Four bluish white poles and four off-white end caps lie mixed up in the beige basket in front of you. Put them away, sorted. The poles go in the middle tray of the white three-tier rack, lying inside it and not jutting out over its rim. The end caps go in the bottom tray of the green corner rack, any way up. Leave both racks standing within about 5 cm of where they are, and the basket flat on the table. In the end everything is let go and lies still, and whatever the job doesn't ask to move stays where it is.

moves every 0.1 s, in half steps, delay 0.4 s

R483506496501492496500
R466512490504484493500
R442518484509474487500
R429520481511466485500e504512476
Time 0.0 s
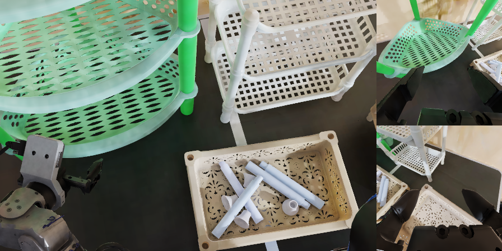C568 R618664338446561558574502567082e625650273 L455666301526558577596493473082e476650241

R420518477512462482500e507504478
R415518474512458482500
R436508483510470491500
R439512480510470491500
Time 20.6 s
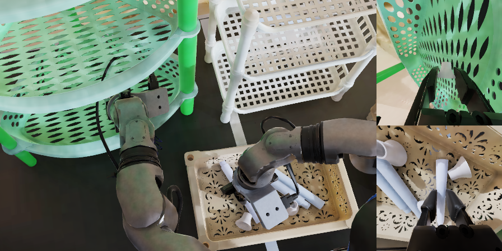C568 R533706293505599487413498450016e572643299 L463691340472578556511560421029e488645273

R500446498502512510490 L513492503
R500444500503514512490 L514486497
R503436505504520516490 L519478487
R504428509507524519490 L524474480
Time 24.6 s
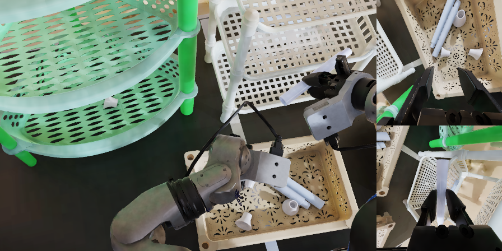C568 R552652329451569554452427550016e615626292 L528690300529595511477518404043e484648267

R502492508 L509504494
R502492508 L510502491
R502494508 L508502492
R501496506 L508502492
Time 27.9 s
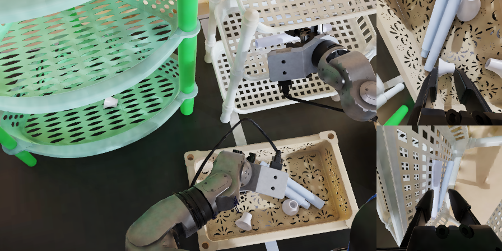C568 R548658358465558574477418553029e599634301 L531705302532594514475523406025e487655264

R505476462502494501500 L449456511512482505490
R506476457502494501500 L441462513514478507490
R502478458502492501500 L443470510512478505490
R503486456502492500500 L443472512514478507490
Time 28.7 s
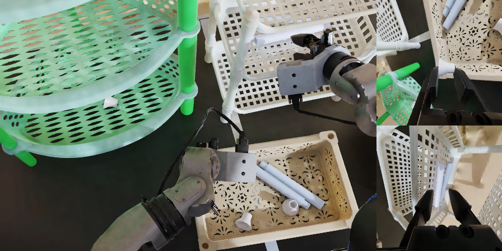C568 R550653348462557573475418551029e605632299 L509689306516593534496535407025e477645257

R497510457500484492500 L437474512515478509490
R494518460499480488500 L437474512515478509490
R491522465500474484500 L431476513515476511490e495494479
R490522469500474484500 L433478511515476509490e495498481
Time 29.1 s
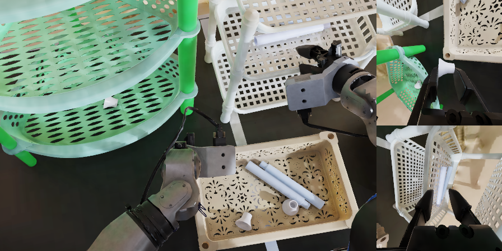C568 R550652341458557571472418549029e608631297 L496684308503590544507544410025e475641252

R486526470499470482500e511506493 L428476516518474512490
R484528471501468479500e509506494 L422474518520474513490
R488520478502474483500 L433480513515478511490
R489518482503472481500 L437486510513478509490
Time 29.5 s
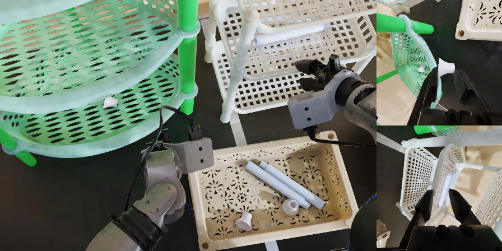C568 R550655336454560566460420545029e610630296 L484681309491586551516551416025e473638248

R488528478500468477500 L437490512513478509490
R486532477499462473500 L454496507508486506490
R485534475499460473500 L479498505505494503490
R486534477499460473500
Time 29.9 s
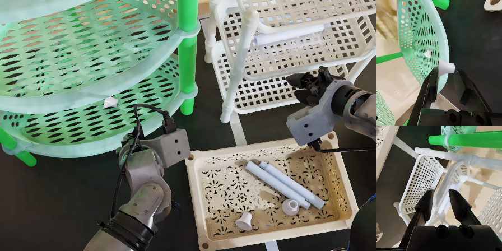C568 R547659331450565557445425537029e612631295 L472677312478580557523561424025e473638246

R488534476497462474500
R488534476497462472500
R488534476497460472500
R488534476497460472500
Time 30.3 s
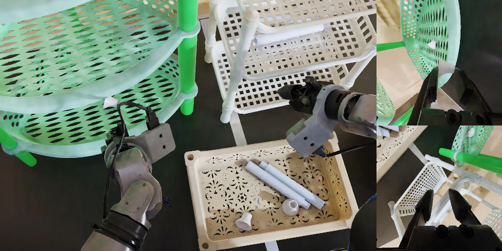C568 R545664328449573546428435523029e611629295 L467676312472577558526564428025e473638246

R490532478497462474500
R492532475497462474500
R494530477497462472500
R494530477495462472500
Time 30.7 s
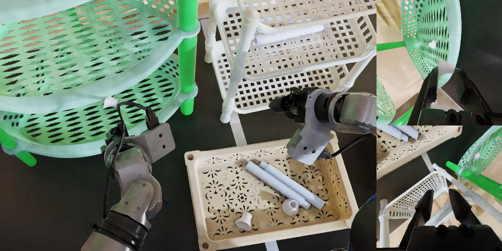C568 R542669325452581534415447505029e608628297 L467676313472577558526564428025e473638246

R494528477495462472500
R496528476495464472500
R496526476495462472500
R498526476495464472500
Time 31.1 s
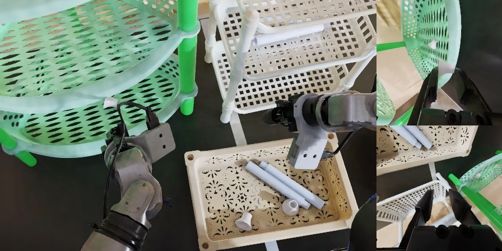C568 R540674321458588523409461485029e603628299 L467677313472577558526564428025e473638246

R500526477495464472500e457506509
R500526477495464470500e454506507
R498522478495464472500
R499520480495464472500
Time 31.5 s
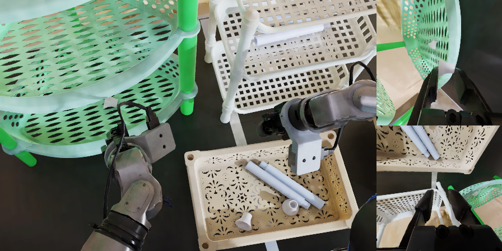C568 R538678317468594512410475465029e596627302 L467677313472577558526564428025e473638246

R503522481493464473500
R503526481493464471500
R503526481493466473500
R505516486497478480500
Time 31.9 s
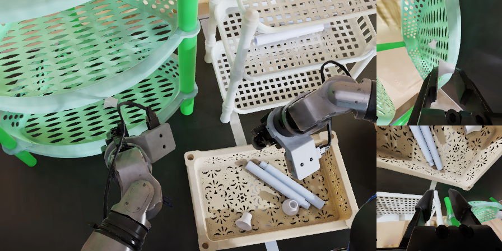C568 R537683313482598505417488446029e587628303 L467677313472577558526564428025e473638246

R508514492498484484500
R506514492497484486500
R501514489496482484500
R503508495499488488500
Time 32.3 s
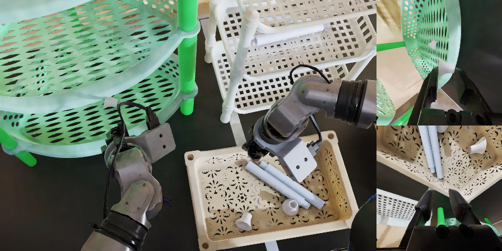C568 R536687310497600500429498430029e577629302 L467677313472577558526564428025e473638246

R503508497499492490500
R505510497498492492500
R503514495498490492500
R505514497498492490500
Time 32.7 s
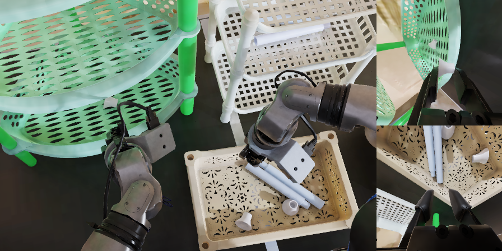C568 R536690308505600499435502424029e572630301 L467677313472577558526564428025e473638246

R505510497499496494500
R506504500
R506500500
hold
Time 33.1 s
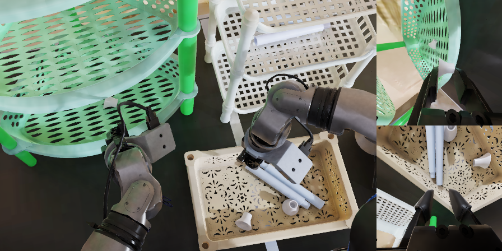C568 R536692308509600498440504420029e569631300 L467677313472577558526564428025e473638246

hold
hold
hold
hold
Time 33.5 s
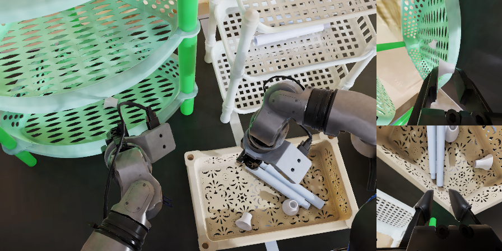C568 R536692308510600499440505420029e568632300 L467677313472577558526564428025e473638246

hold
hold
hold
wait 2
R502522500 L484504525502500508490
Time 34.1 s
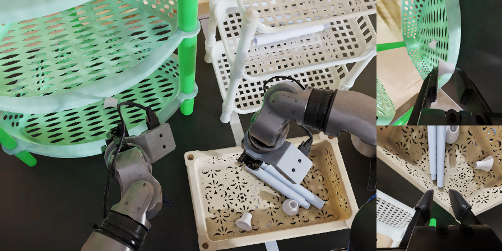C568 R537692308510599498440505420029e568632300 L467677313472577558526564428025e473638246

R504544501 L467508550504500517490
R503544503 L466508546503502518490
R501538506 L462516545499500513490
R501538506 L458518554500500506490
R503536503 L467516550
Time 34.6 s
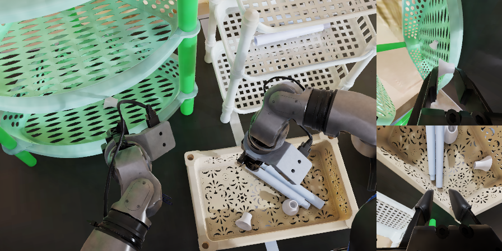C568 R537695307510599497440504420029e568633300 L466677317471575560525566429025e474640248

R503536503 L463526540498498500490
R505540503 L465536542496498499490
R505538503 L472542542495498497490
R505530505 L471544530493498498490
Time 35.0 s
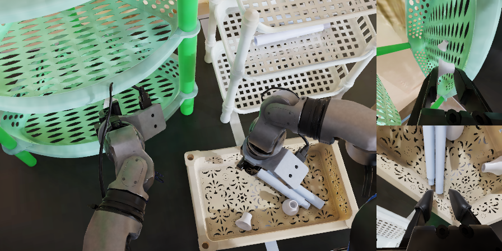C568 R537702307510600497440504420029e567637299 L460679326468573560522568430025e477643256

R505518505504500499470 L477536516493500498490
R505512503504500499470 L483528513494500500490
R504506501501498498484 L490516509
R504506501501500498484 L494512508
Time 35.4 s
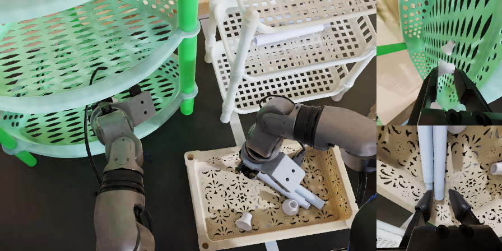C568 R537707308509600497440503420029e566640297 L456686333469575559525566429025e481645264

R504506499501500498484 L495502505
R504506499 L500498506
R506494500502502500490 L501494506499504502516
R508480500500504502490 L503494505499504502516
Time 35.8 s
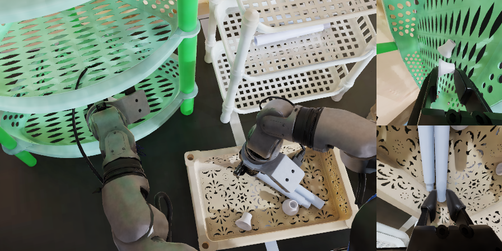C568 R537708308509600498440504420016e566641297 L453691334469577556527564428025e485645269

R507468496497508505490 L503492505499504502514
R500460494498508507490 L503494505
R501456496499512511490 L506488500
R502456500499514513490 L509484496
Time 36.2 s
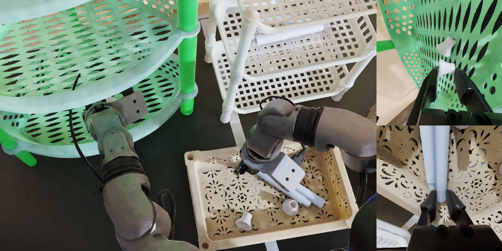C568 R539706309510600500438506421016e568640298 L453691335469577556527564428039e485645270

R505454503498520515490 L514474484
R506450507499524519490 L518468475
R509448512500530523490 L527454466
R510448514500534525490 L536450464
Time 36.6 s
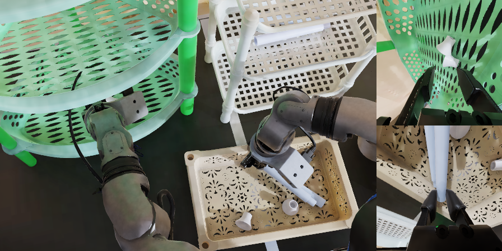C568 R541699310505600500432503426016e576637301 L453690334469577556525563427040e484645268

R510450516501536527490 L537444458
R513454517499536527490 L538444453
R515458517501536527490 L552452454500504494500
R513458519501536527490 L567464454499506488500
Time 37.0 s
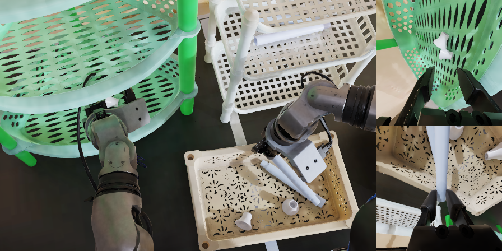C568 R544691313494600501420496440016e587633303 L455685327468577555525563426040e478644260

R505472511501524518490 L551480473499504490500
R502474510500520516490 L554492476497506486500
R504474509498522517490 L564500475492508484500
R512472514499526519490 L573504469489510482500
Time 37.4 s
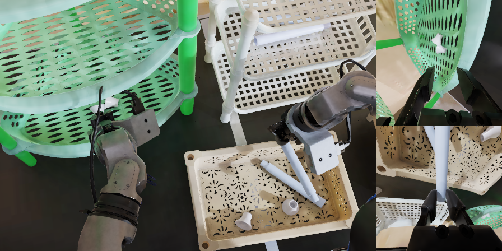C568 R549684318481598505410485460016e598630301 L463678318472579555525561425040e474640252

R510470514499526519490 L575506471489510480500
R510470514501526518490 L577512472488510478500
R510468516501526518490 L576512474488510478500
R512468514501526518490 L580516473488512476500
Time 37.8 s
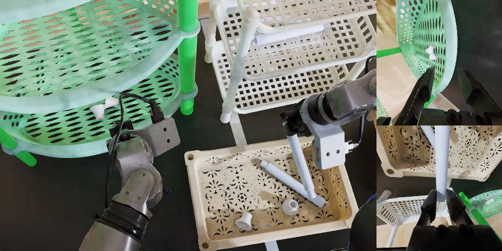C568 R552680320474596508406477473016e604629299 L473678313481583553527556422040e474639249

R512466515501526518490 L581516471486512477500
R512468514501526518490e528504480 L580516473486512477500
R512466515501526518490e526504481 L579516472486512477500e512530514
R515462517503526518490 L581518469486514477500e514534515
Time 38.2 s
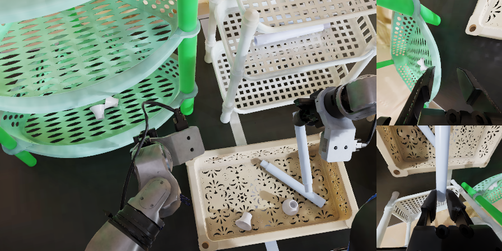C568 R555675323468594514406469488016e610628296 L486680309495588548529547417040e474641250

R515458519504526517490 L578514474488512478500
R517462516502526516490 L576508474489512480500
R516462514501528518490 L579512472486512479500
R517464516501528518490 L578514468486514479500
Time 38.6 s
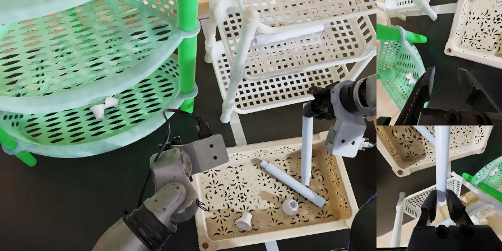C568 R559670326462590520408461504016e615627293 L500684304512591540529535411040e476645252

R519462516501528518490 L580514465486514479505
R519460516500528516490 L582512465486514479505
R519460516500526516490 L580512465486514479500
R517462516500526516490 L580512465487514481500
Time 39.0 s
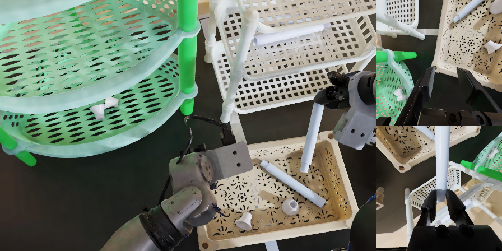C568 R563664328458587527414453518016e619624289 L513686301526590533528526408040e479650255

R519458518502526516490 L579512463487514481500
R517458516502526514490 L579512463487514481500
R514460515503522512490 L570512468489514482500
R512466514502518510490 L562514470490512484500
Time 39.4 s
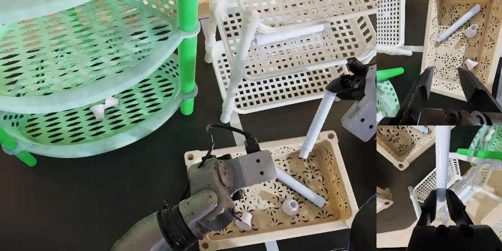C568 R566658331456583534422446532016e621622285 L527688296540588525525516404045e484656258

R512472514502514508490 L551514473491510488500
R507476513502510508490 L544514477491508490500
R506484509501508506490 L529510482495506495500
R506488507501506504490 L525510483495506495500
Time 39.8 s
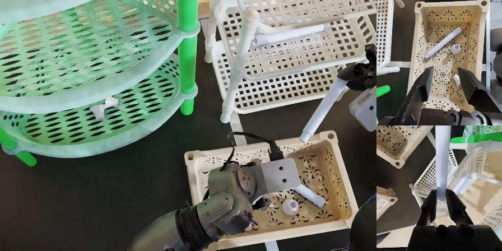C568 R569652333456580540431441542016e623621283 L539689292552584518520508402045e489661260

R503492505 L523512484495508497500
R501494504 L525512485495508495500
R501494506 L523510486497508495500
R501494506 L523510486497506495500
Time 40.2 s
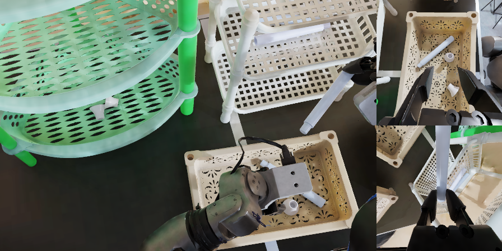C568 R570650334455579542435439545016e623620282 L545691290556582514519505402045e492664260

R501494504 L523510486497508497500
R499494502 L523508486497508497500
R499496504 L515506488498506499500
R499496504 L512502489
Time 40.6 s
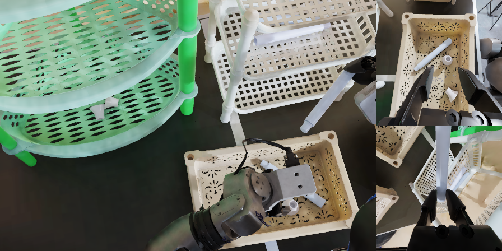C568 R570650334455579542435439545016e623620282 L547692289558581512518502402045e494665260

R499496504 L508502490
R501496504 L508502490
R501496504 L508502490
R501496504 L508502490
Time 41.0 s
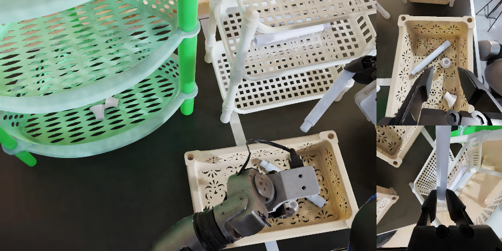C568 R570650334455579542435439545016e623620282 L549693289559580511517501401045e495666260

R501498504 L510502489
R503498503 L510502489498506499500
L508502490
L508500490
L508500490
L508500490
L508500490
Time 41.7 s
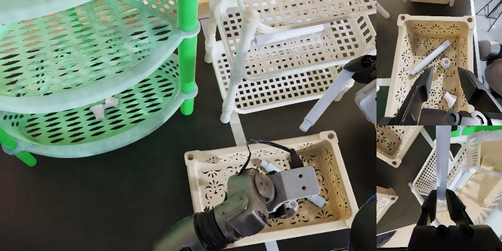C568 R570649334455579542435439545016e623620282 L549693289559580511517501401045e495666260

L508500490
L508500490
R496504517505510503490 L515522488497506497500
R492506535508520506490 L521546486495508497500
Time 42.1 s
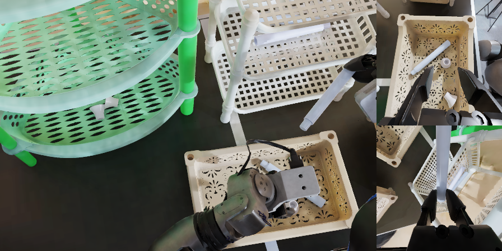C568 R570649334455578543435438545016e623620282 L549693289559580511517501401045e495666260

R489508544511532512490 L523558492497506497500
R490510544514536515490 L522554497
R493508539517538518490 L520548499
R493506537519538520490 L518544499
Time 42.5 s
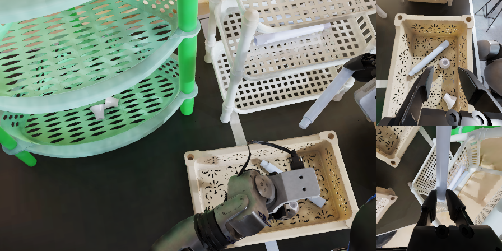C568 R569649337455577546439436547016e622621283 L551697287560580508515499401045e496667259

R493504537521536519490 L514534498
R493504539523536519490 L512528497
R495502545525534516490 L510514498500502500460
R494500549526530514490 L507506496500502500460
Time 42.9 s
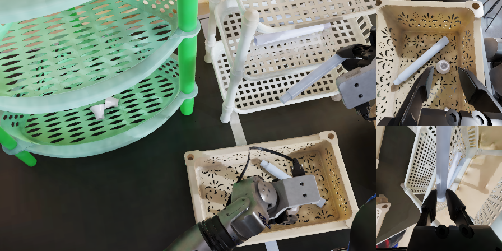C568 R568651344460568561457427553016e620624287 L554706287561579507514498401045e498669256

R495504555525524508490 L505502497500502500469
R499510560522520505490 L505500497500502500475
R498512548515512502490 L505500497500502500475
R499510535510506499490 L503500497500502500475
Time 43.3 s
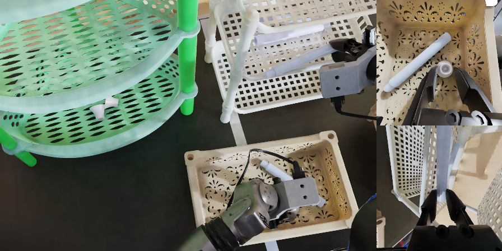C568 R565653350465556575475417550016e616629292 L555709287560579507514498401025e499670255

R499500519508502498490 L498486499502502501490
R496496507506498499490 L490472501
R494492501506498499515 L477454506507504504490
R494492501506498499515 L466446511508504506490
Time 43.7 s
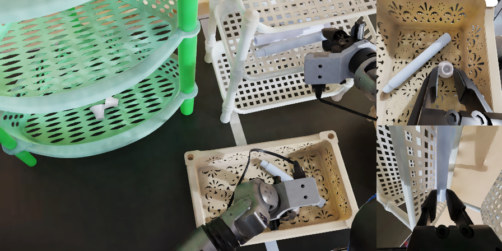C568 R565656358472549582482413546016e611633295 L555709287561579507514498401025e499670255

R496490501506498499512 L453448516513504511490
R494490501 L443452521514504513490
R494490501 L439456522516504514490
R498484490502496500500 L436460525517504516490
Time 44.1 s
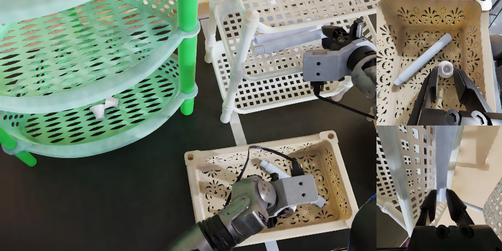C568 R565657359472549583482413546028e611634296 L550703289558581509513502401025e496668257

R498478478 L432466526519504518490
R498472468500494500500 L429470528519506518490
R494476475 L452478521516506513490
R497478472496490499500 L452478523518504514490
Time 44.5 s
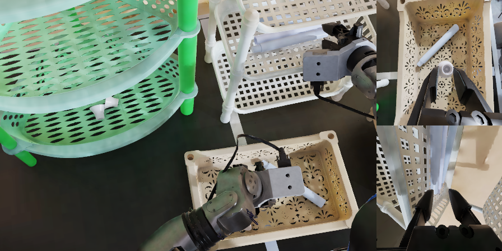C568 R565657359473549583482413545029e611633295 L539696293550585516511512401025e489661258

R499482463491486496500 L443476527519504518490
R501480454488482495500 L424474534522504523490
R489484466493486498500 L453480524516504514490
R489488466491486498500 L449480525516502514490
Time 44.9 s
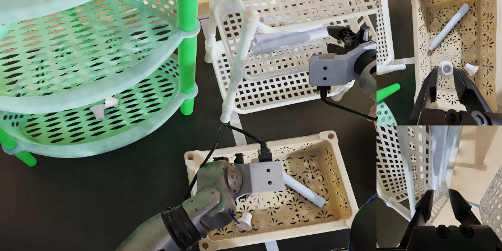C568 R566655355472551581480414547029e614631293 L529693297542588521507520402025e482655256

R492492461489486499500 L439478526519502518490
R497492455489484497500 L421476530521500526490
R491508449486492503500 L424472532523502525490
R490526445484500510500 L422470532523502527490
